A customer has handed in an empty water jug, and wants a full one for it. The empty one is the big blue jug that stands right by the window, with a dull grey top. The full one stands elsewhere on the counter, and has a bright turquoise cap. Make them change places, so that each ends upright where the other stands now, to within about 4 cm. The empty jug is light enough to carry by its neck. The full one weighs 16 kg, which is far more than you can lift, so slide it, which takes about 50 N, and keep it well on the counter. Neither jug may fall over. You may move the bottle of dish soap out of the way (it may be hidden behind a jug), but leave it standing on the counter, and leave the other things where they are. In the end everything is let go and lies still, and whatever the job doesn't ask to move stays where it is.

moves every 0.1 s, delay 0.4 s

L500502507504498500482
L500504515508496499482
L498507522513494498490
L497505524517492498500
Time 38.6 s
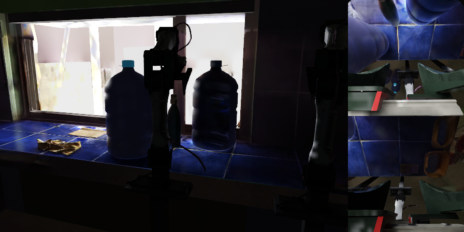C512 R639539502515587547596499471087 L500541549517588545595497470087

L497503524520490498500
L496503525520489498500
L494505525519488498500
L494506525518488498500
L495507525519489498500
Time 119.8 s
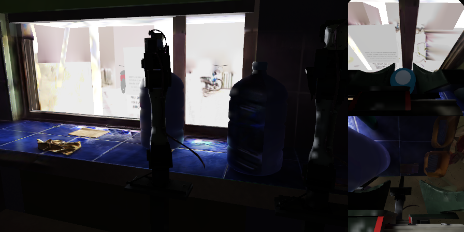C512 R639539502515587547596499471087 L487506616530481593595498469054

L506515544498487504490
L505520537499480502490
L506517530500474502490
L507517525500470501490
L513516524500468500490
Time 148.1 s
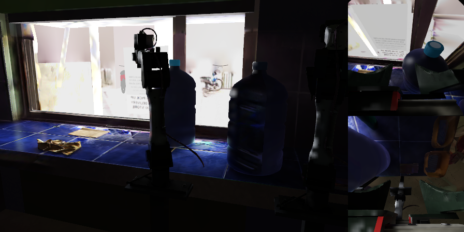C512 R639539502515587547596499471087 L471513612523502597597497477058

L495537522500514500500
L495536518498511499500
L497539518497511499500
L500536519500512500500
L500541521500513500500
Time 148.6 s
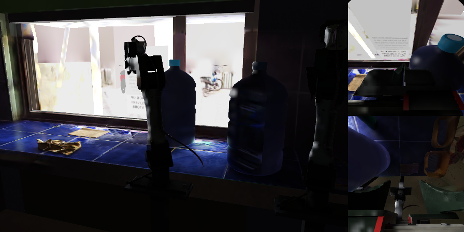C512 R639539502515587547596499471087 L463521619532501595595498468000

L499538517498511499500
L499540516498511499500
L500537517500512500500
L501541519500513500500
L501538515499511500500
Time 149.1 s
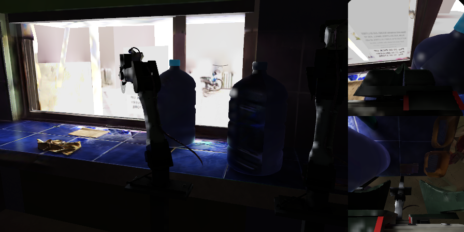C512 R639539502515587547596499471087 L461535626543502590590497457000

L503542513499511500500
L505541513500512500500
L507545514500513500500
L506541511499511500500
L510544509498512500500
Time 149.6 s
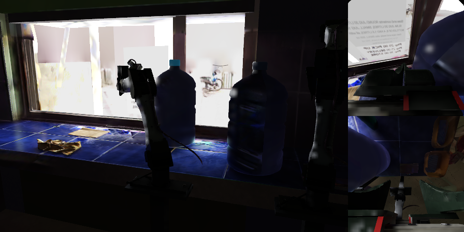C512 R639539502515587547596499471087 L461548633554502584584495446000

L513542509500513500500
L516546511501515501500
L514542508499512500500
L517545506499512500500
L521542507500512500500
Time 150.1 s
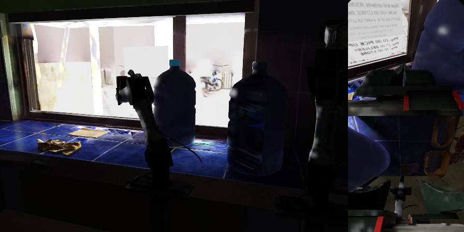C512 R639539502515587547596499471087 L462561637564502577577495436000

L522542507500513500500
L521543506499512500500
L516534503499509500500
L514528502500507500500
L514523502500506500500
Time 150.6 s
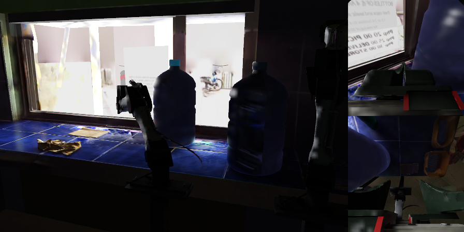C512 R639539502515587547596499471087 L465574640572501569569496428000

L514524502500506500500
L515527502499506500500
L514527502499505500500
L512525502499505500500
L512524502499504500500
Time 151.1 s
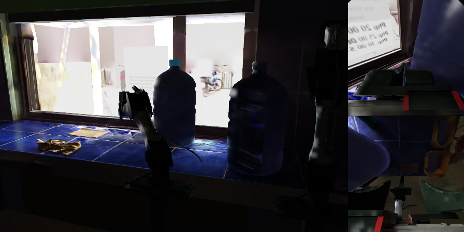C512 R639539502515587547596499471087 L469581642577501563563496423000

L511523502499504500500
L511523501499504500500
L510522501499504500500
L509520500499504500500
L508518500499503500500
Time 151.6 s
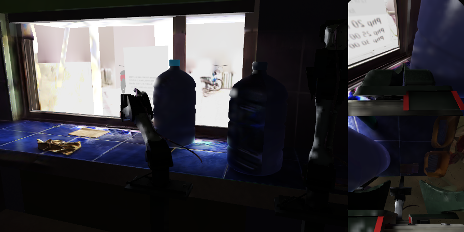C512 R639539502515587547596499471087 L471585642579501561561496421000

L508517500499503500500
L508517500499503500500
L508517500499503500500
L507515499
L504510499
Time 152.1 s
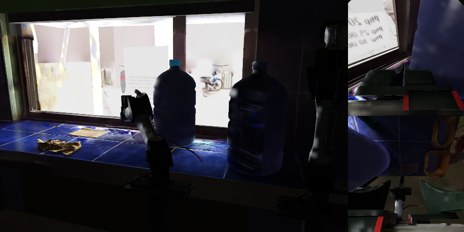C512 R639539502515587547596499471087 L472587643580501560560496420000

L501503500
hold
hold
hold
hold
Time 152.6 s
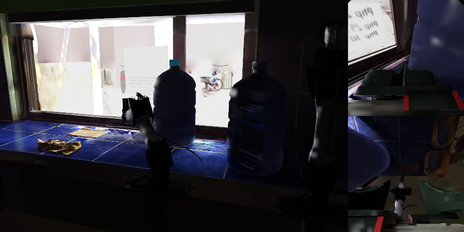C512 R639539502515587547596499471087 L474591643581502558558495419000

L502500500
L505500500
L505500500
L508501499
L509501499
L507501499
L507498499
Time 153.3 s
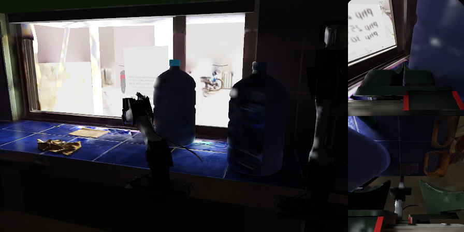C512 R639539502515587547596499471087 L474591643582501558558496419000

L507496499
L505495499
L506490500
L507487500
L506486500
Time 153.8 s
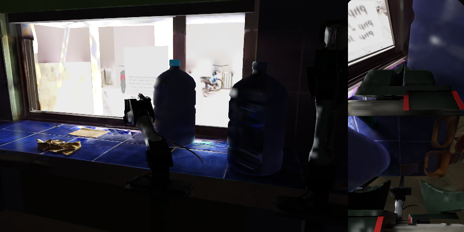C512 R639539502515587547596499471087 L477593642583501556556495418000

L506483500
L507480501502498500500
L505478501502497500500
L506477500502497500500
L507476500
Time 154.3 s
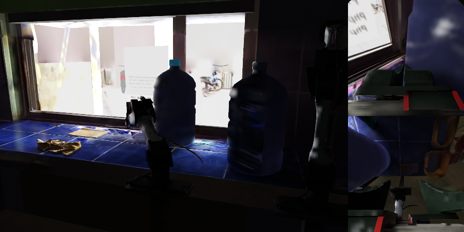C512 R639539502515587547596499471087 L480597642583502556556493417000

L506474500
L509472499
L513472499
L512472498
L512472498
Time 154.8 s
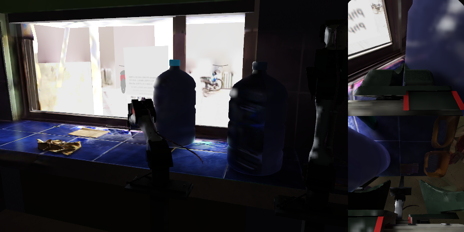C512 R639539502515587547596499471087 L481598642582502558558494419000

L512472498
L513472497
L513472497
L512472497
L512473497502503500500
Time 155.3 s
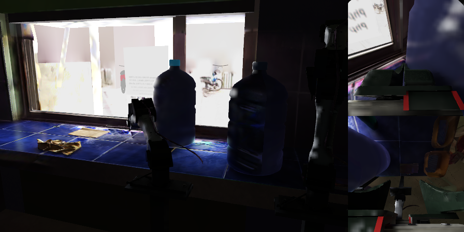C512 R639539502515587547596499471087 L481598643580502560560494420000

L500500500500500500500
L500500500500500500500
L501502500
L501502500
L514500497500505499500
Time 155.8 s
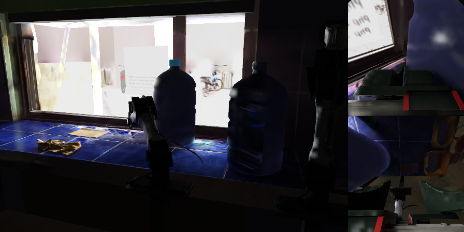C512 R639539502515587547596499471087 L481595643579502562562495421000

L529498496501509499500
L545498493501513499500
L561500491500517499500
L571501489500520499500
L587501485500524499500
L588501487500524499500
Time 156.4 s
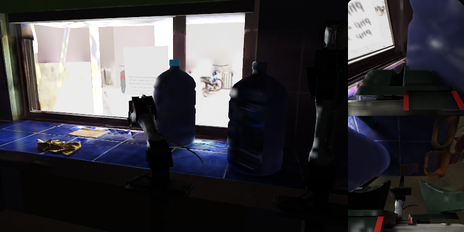C512 R639539502515587547596499471087 L481594643579501562562496421000

L589501487500524500500
L591502487500525500500
L601504486500527500500
L595504487501525500500
L596505488501525500500
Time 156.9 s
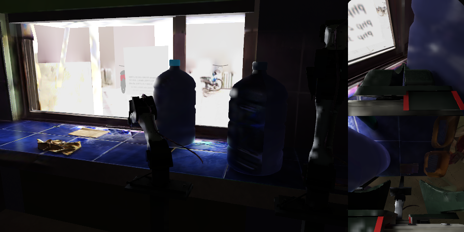C512 R639539502515587547596499471087 L481593644578501563563495422000

L598505489501524500500
L598506489501524500500
L599506490501523501500
L601506490501523501500
L602507491501522501500
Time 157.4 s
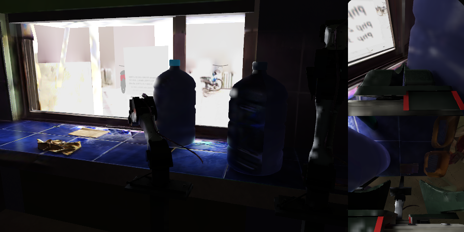C512 R639539502515587547596499471087 L482592645579501562562495421000

L604507492502522500500
L606507492502522500500
L500500500500500500500
L500500500
L507501500
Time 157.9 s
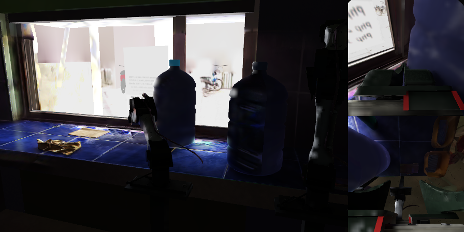C512 R639539502515587547596499471087 L482592645579501561561494421000

L508500500
L511501496500503500500
L516502494501504500500
L522502495500506500500
L528502495500508501500
L533502495500509501500
L539501495500510501500
L544501495500512501500
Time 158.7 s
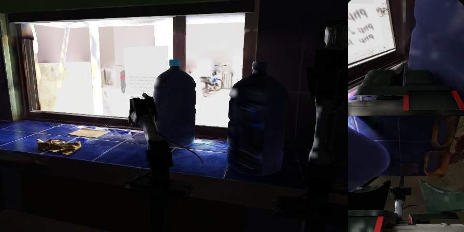C512 R639539502515587547596499471087 L482591646578500562562496422000

L549501495500513501500
L555500495501514500500
L560500495501515500500
L565500494501516500500
L570499494501517500500
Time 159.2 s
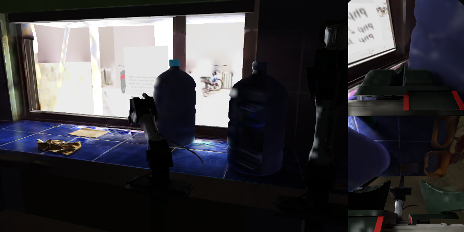C512 R639539502515587547596499471087 L482592646578501562562495422000

L575499494501518500500
L577499495501518500500
L579500496501518500500
L581502497501518500500
L583503497501518500500
L585505496500517500500
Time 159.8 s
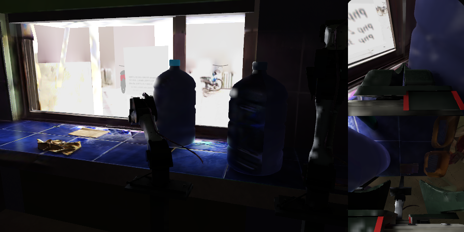C512 R639539502515587547596499471087 L482591646579501562562496421000

L586507496499517499500
L588508497499517499500
L589508497499517499500
L590510496498517499500
L591511496497517499500
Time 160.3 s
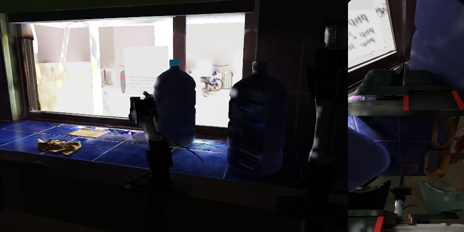C512 R639539502515587547596499471087 L482589647579501561561498421000

L594511496497517499500
L594512496497517499500
L596513496497517498500
L500500500500500500500
L500500500
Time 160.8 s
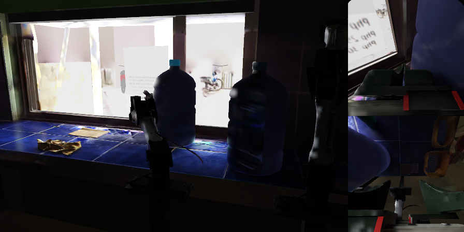C512 R639539502515587547596499471087 L483588649579500561561500421000

L506501500
L507501500
L496496497499500499500
L484490494498498499500
L467479488498496498500
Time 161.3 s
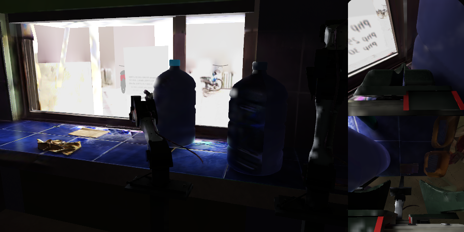C512 R639539502515587547596499471087 L483588649579500561561501421000

L451466484498494497500
L445450480501493496500
L439441478503491495500
L447437476503491493500
L459438476502492492500
L468440476501494490500
L471440476501494489500
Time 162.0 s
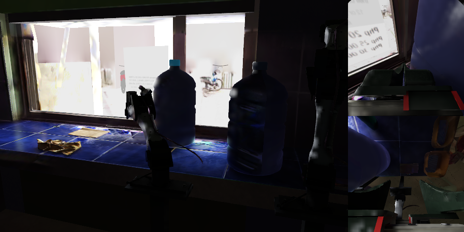C512 R639539502515587547596499471087 L475578645578498563563499422000

L473441474500494488500
L474440473500493487500
L481439471501493487540
L487438470502493487540
L495439469503494486540
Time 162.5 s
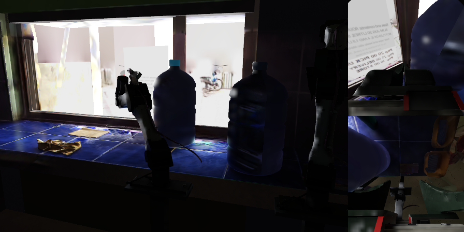C512 R639539502515587547596499471087 L466551635575486564565504424000

L499440469504494486540
L509447472503494486540
L519453474503494487522
L524466482503493490506
L526477490504494493500
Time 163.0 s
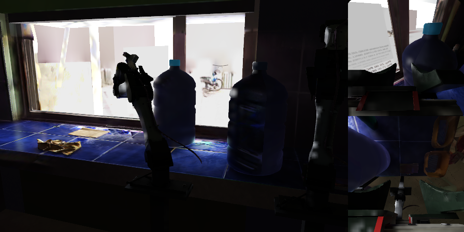C512 R639539502515587547596499471087 L468527622573475563566503425055

L518487497503493495500
L508494502502492496500
L502497504502491496500
L499497505503491497500
L498496505503491498500
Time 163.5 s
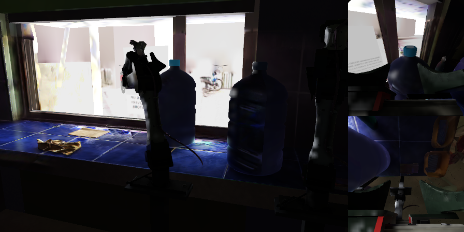C512 R639539502515587547596499471087 L483511610571467562565498424086

L495497505503492498500
L493497505503492498500
L492498506502492498500
L493498506502492498500
L494498505502493498500
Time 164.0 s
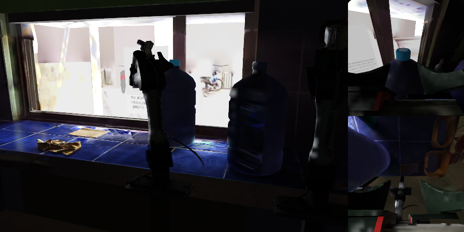C512 R639539502515587547596499471087 L491511609570466563566497425086

L492498505502493498500
L488499506501493498500
L485499507501492498500
L485499507501493498500
L485499507501493498500
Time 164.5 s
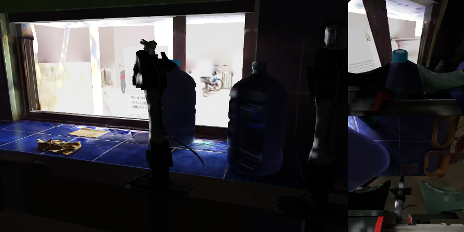C512 R639539502515587547596499471087 L495510609570465562566497425086

L485499506501493498500
L487500506501494499500
L491500504500496499500
L493500502
L495500501
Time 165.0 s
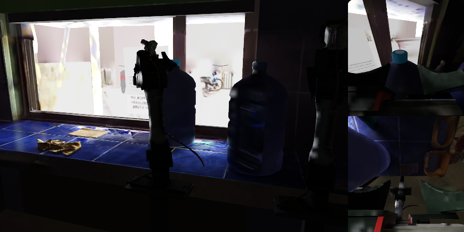C512 R639539502515587547596499471087 L494510609569464563567497426086

L496500500
hold
hold
hold
hold
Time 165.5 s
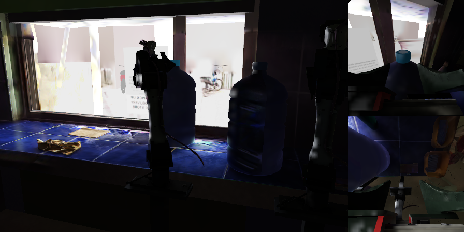C512 R639539502515587547596499471087 L492510610565463566570497429086

hold
L508497508
L514495516
L521488524
L525486528504500501500
L519498528
L514504528
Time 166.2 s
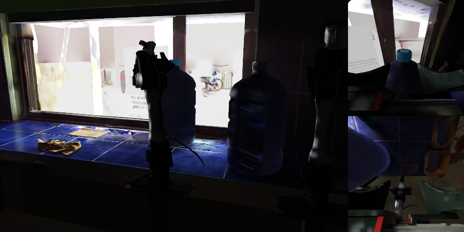C512 R639539502515587547596499471087 L492511611565465568571494429086

L512504527
L514502525
L513502522
L510504519
L509505518
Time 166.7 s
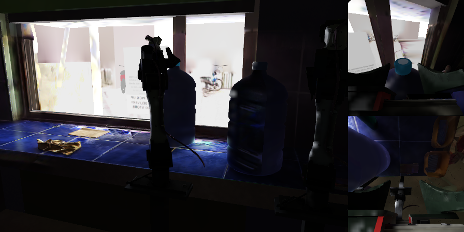C512 R639539502515587547596499471087 L499505617565464567571496429086

L510506517
L511506517
L511506518
L510507518
L508508515499500500460
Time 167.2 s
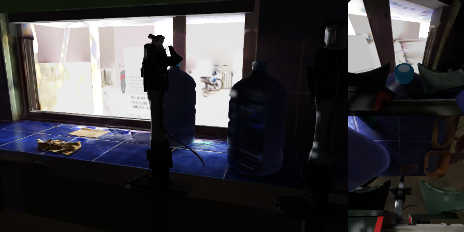C512 R639539502515587547596499471087 L502503621565464567571497430086

L507509513499500500460
L506509511500500500460
L504508512500499500460
L504508512500499500460
L504508512500499500460
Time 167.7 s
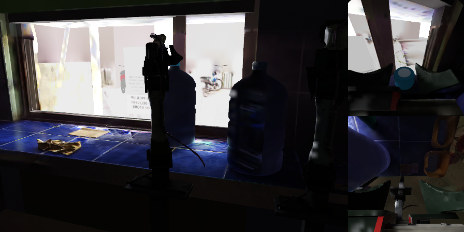C512 R639539502515587547596499471087 L504502623565464567571497430062

L504508512
L504508512
L504508512
L504508512
L504508512
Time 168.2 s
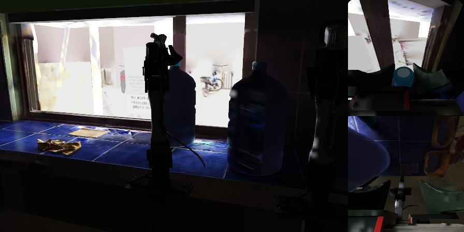C512 R639539502515587547596499471087 L504502623565464567571497429056

L504508512
L504508512
L504508512
L506509510500499500514
L508510508500499500510
L508510508500499500508
L506511507
L503512507
L503512507
L504512506
L504512506
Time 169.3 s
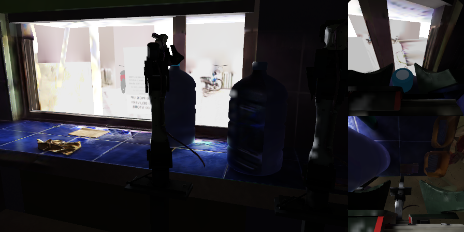C512 R639539502515587547596499471087 L505501624565463567571498430065

L503512506
L502511505
L501508504
L501504501
hold
hold
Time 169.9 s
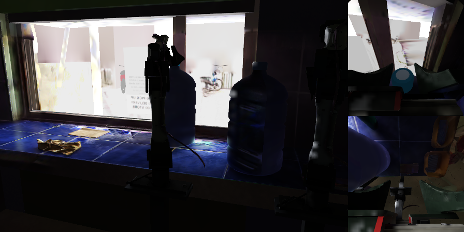C512 R639539502515587547596499471087 L506503625565464567572498430065

hold
hold
hold
L502499501
L503498503
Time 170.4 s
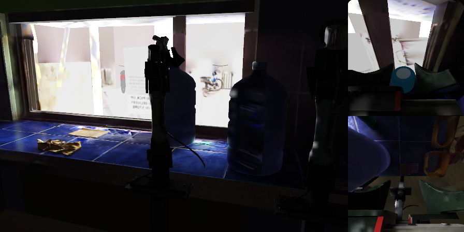C512 R639539502515587547596499471087 L506505626565464568571497430065

L503498502
L501497502
L500494501501500500460
L499493500502500500460
L500493500501500500460
L500494500501500500460
L500493499501500500460
L500493499
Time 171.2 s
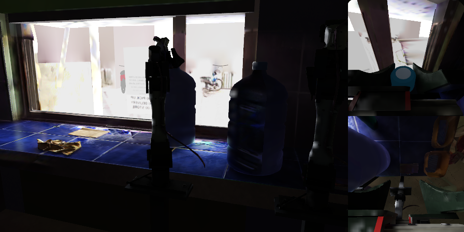C512 R639539502515587547596499471087 L507506626565465568571496430055

L500493500
L500493499
L500493499
L500493500
L500493500
L500493500
L500493499
L500493499
L503494501502499498490
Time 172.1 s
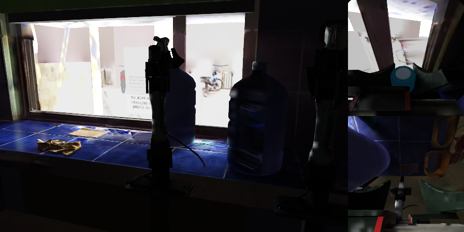C512 R639539502515587547596499471087 L507506626565465568571497430055

L508494505502498497490
L511493508502497496490
L515492511502496496490
L519491514502496495490
L522491516503494493490
L524490518503493492490
L525491518503492491490
L526491520503491492490
L527492521502491492490
